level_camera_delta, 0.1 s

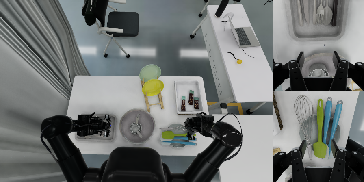R 339 1110 202, 0 100 0, 1 0 -100, 60. L -191 1091 230, 6 99 15, 3 -15 99, 59. Camera 1268, -1 91 41, 100 1 0

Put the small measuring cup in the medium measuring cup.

R500500500500500500501 L446481488508499506501
